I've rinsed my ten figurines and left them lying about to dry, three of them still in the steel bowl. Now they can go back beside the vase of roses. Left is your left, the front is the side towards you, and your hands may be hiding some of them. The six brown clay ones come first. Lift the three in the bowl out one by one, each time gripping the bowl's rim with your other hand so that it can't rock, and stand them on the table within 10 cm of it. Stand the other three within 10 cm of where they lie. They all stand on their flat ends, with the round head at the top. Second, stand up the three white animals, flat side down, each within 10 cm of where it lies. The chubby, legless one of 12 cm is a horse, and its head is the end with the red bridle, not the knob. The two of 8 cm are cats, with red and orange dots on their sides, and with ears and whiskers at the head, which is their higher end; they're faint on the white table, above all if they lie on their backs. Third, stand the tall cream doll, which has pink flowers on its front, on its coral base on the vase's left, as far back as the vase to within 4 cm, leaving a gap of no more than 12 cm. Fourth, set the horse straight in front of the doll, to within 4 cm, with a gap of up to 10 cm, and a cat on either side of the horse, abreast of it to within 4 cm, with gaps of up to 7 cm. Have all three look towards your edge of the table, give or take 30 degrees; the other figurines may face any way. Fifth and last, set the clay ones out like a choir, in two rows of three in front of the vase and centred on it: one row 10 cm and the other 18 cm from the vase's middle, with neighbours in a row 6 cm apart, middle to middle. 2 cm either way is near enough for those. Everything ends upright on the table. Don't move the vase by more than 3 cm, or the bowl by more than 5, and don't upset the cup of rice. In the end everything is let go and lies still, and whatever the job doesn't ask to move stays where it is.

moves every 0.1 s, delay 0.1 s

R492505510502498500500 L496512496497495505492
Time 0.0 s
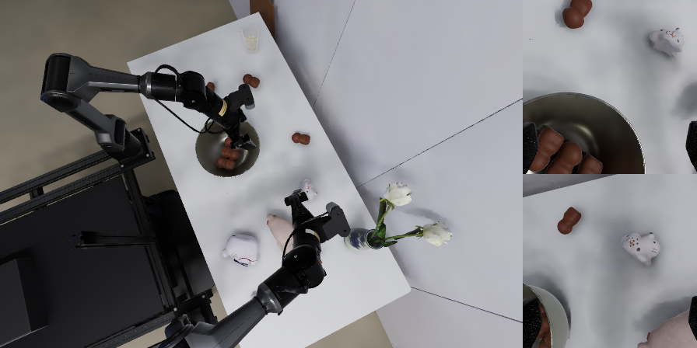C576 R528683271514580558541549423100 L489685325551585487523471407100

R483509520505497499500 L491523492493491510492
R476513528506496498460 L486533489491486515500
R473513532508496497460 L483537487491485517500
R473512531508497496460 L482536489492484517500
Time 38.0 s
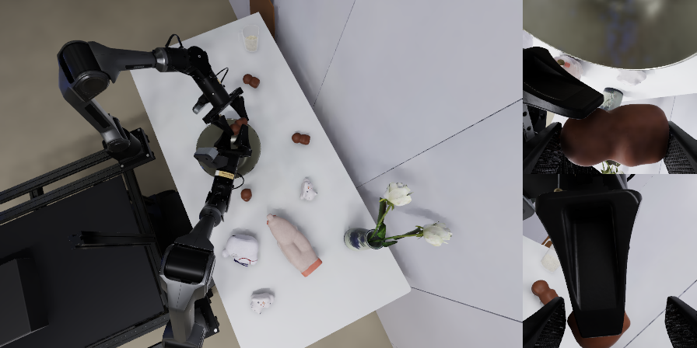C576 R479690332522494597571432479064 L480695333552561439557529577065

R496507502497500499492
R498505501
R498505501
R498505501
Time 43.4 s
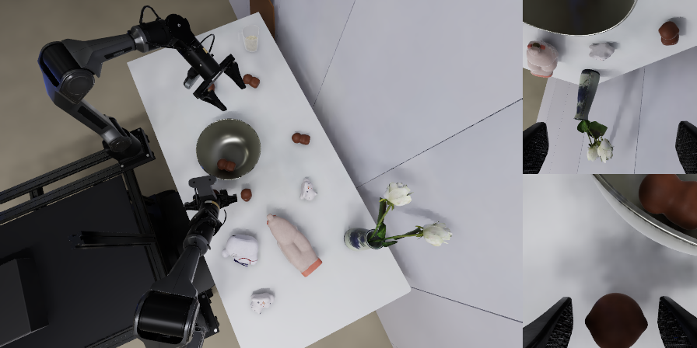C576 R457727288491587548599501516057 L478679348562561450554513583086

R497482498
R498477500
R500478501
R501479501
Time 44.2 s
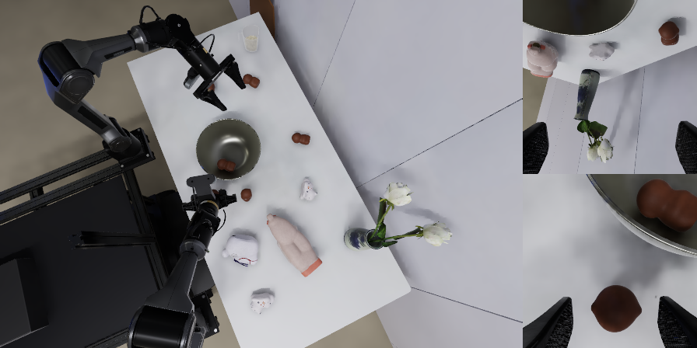C576 R457720287491588546599502517057 L478679348562561450554513583086

R499484501
R499487501
R499490501
R499492501
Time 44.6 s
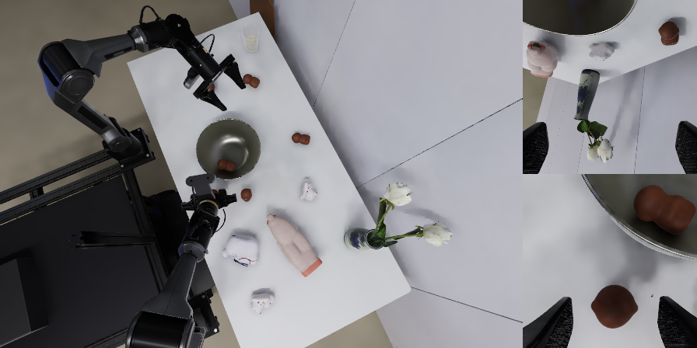C576 R457718287491588546599502517057 L478679348562561450554513583086

R499492502
R499492502
R499492502
R499494501
R499496501
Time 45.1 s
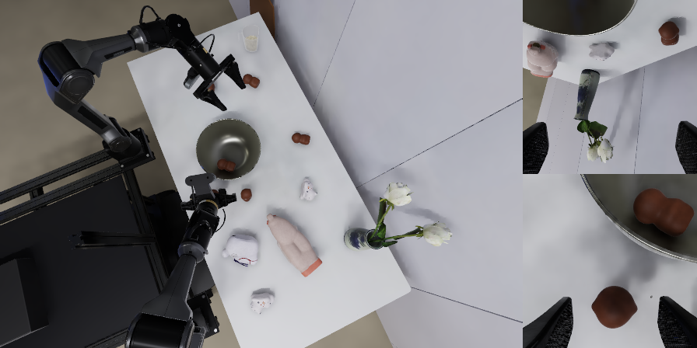C576 R457717287491588547599502517057 L478679348562561450554513583086

R499498500
hold
hold
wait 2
R500494502500493497500 L499512492502507502488
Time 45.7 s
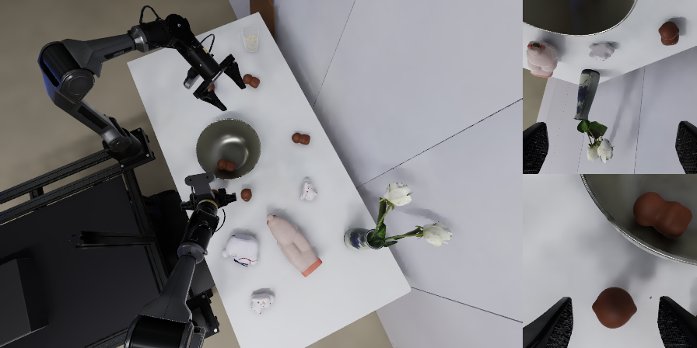C576 R457716287491588547599502517057 L478679348562561450554513583086

R502487503500487495500 L498524483505513504488
R504482505501481492481 L496534476508519506494
R505481504502479491481 L495541472509522507500
R507484504502479491489 L493543472509523507500
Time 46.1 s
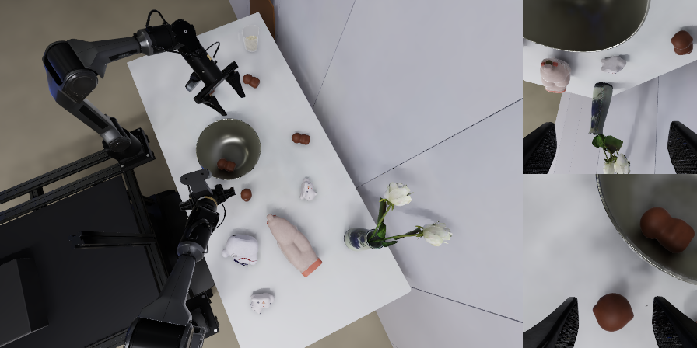C576 R456712289488588546596498528049 L477683345555565447562511578074

R507485504502479492500 L492544472509523507500
R508488506501479493500 L491545473509524506500
R508490507501479494500 L490545474509524506500
R508497508501479495500 L491544475510524505500
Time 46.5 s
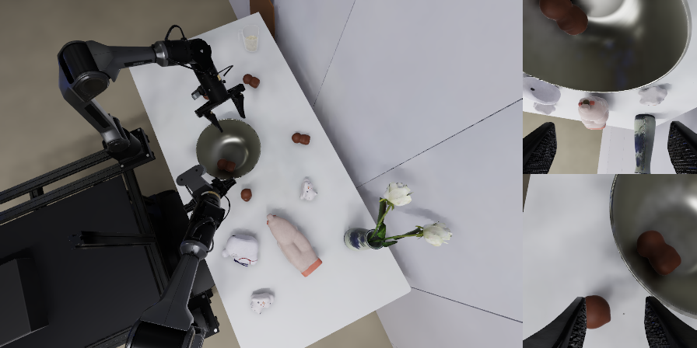C576 R458705291485588546584487553039 L474696335533574442581509558074

R507505508500479495500 L491543476510524504500
R506510507499478496500 L491539478511524503500
R505511506498478497500 L491536480511524501500
R505512505498478498500 L491532483512524500500
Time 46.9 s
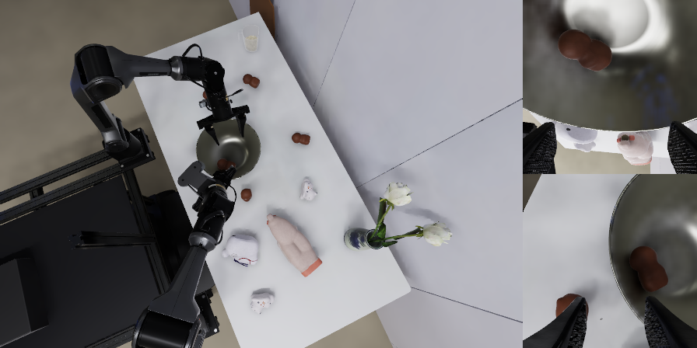C576 R460704294479588543568481571039 L472707327515581443593508535074

R504512505499478499500 L492529486512524499500
R502510502499485500500 L494522491509517499500
R502510502500485501500 L495520493508516498500
R502510502500485501500 L496518494508516497500
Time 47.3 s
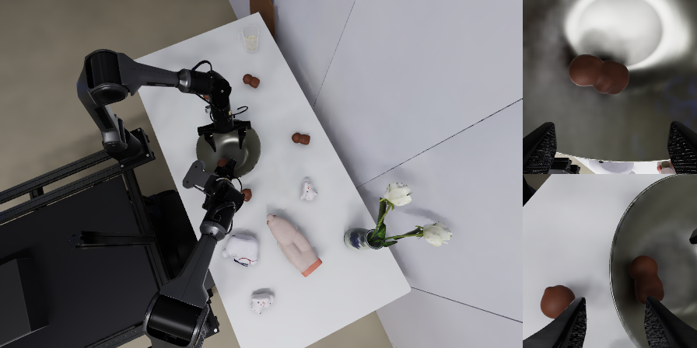C576 R462706296473588538550479584039 L470713323503587450599504513074

R502509501500486501500 L495517494507515498500
R501508500499492502500 L495516494508515498500
R501507499499497502500 L495515495508515498500
R501506499 L496515495508516497500
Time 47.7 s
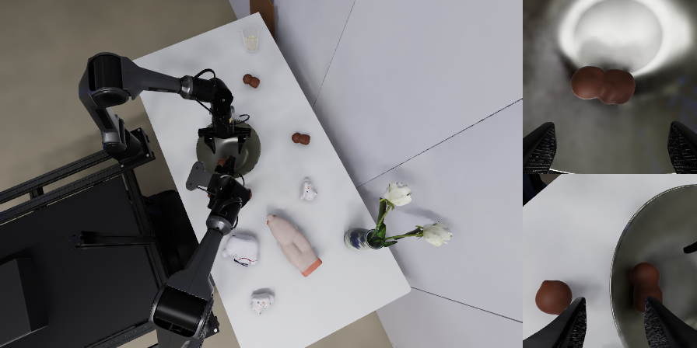C576 R462707296468588535539478590039 L469716322499590456600500499074

R501506499 L497513496505511498500
R501506499 L497513496506513498500
R501505499 L497514495507515497500
R500503499 L497513495507516497500
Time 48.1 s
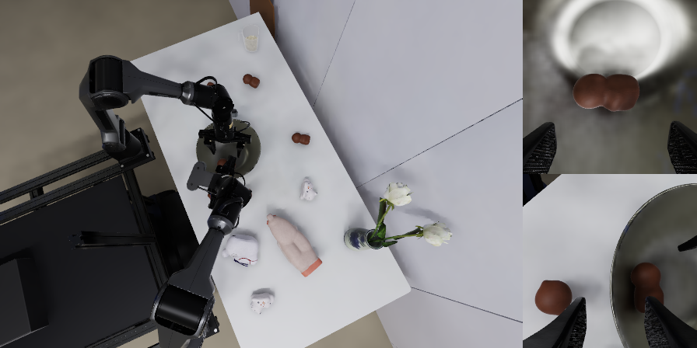C576 R462708296467588535539479590039 L469718320496593463599497484074

L498512497505511498500
L498509499503506499500
L498508500501503500500
L498508499
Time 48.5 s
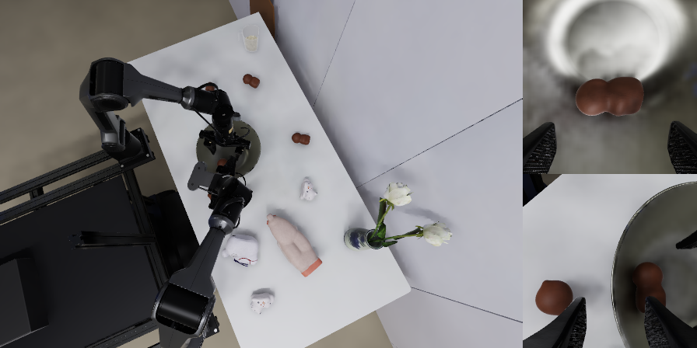C576 R462708296467588534539480590039 L468719319495594468596496473074

L498507499
L498507499
L499506499
L499504499
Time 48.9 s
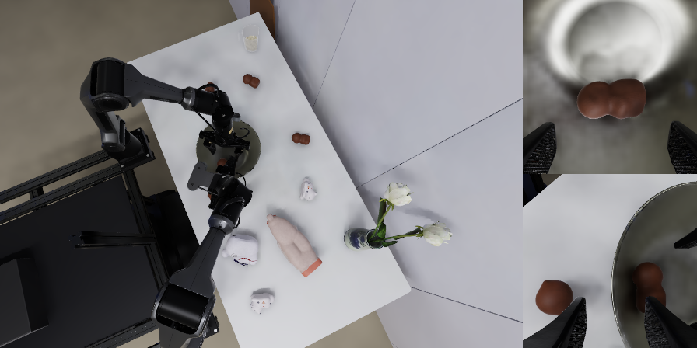C576 R462708296467588534539480590039 L468720319494594468596496472074

hold
hold
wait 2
R499509504
R498516508
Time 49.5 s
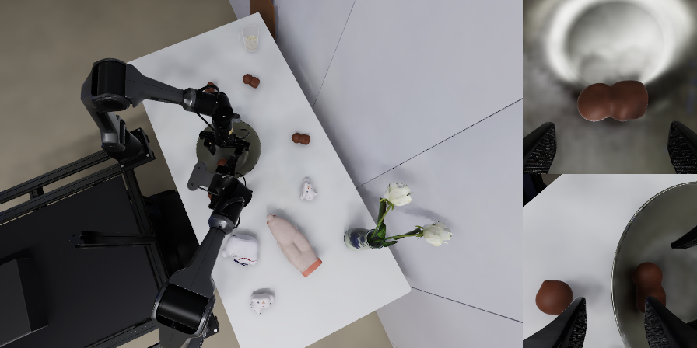C576 R462709296466588534539480590039 L468721319494595468596497472074

R498518510
R500513510
R499509511
R497507511
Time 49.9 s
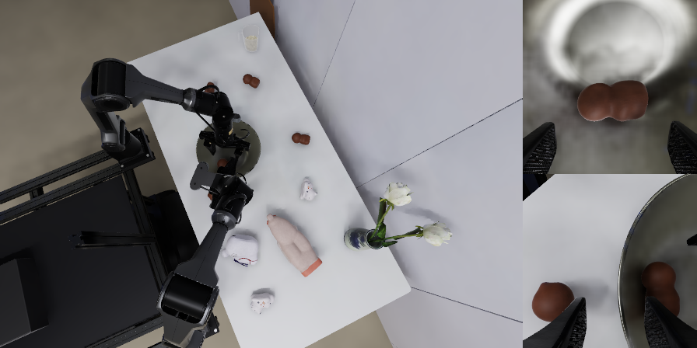C576 R462715297465588532539483590039 L468721319494595468596497472074

R496506511
R496506510
R497504509
R497504509502500498495
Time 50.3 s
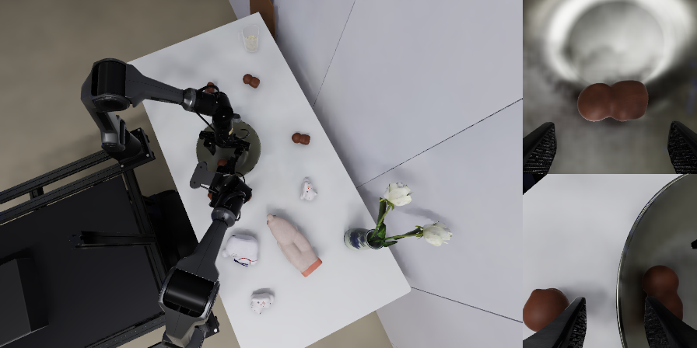C576 R461717298465588532539483590039 L468721319494595468596497472074

R497505509502500498495
R497504508502500499492
R499501507502500499492
R500498507503500499492
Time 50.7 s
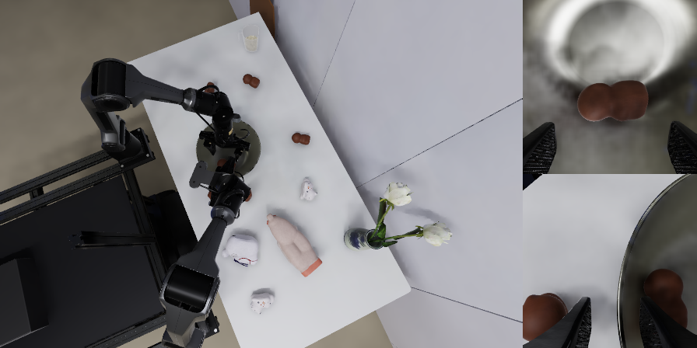C576 R460719299465588531539483591032 L468721319494595468596497472074

R500497506503500498492
R500497506502500498492
R501498506502500498492
R500498505502500499492
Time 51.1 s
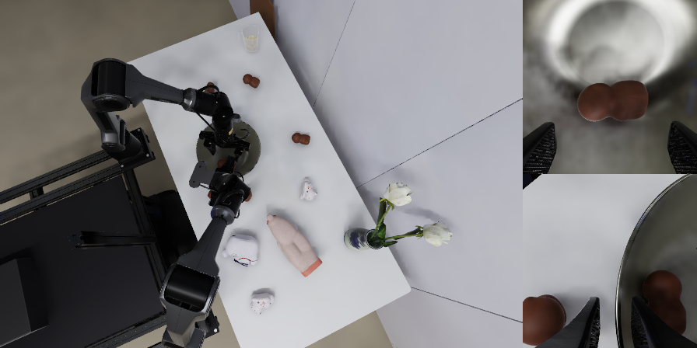C576 R460720299465588532539482590019 L468721319494595468596497472074

R501499503501500499492
R501499502501500499494
R500499501500500500495
R500500500500500500495
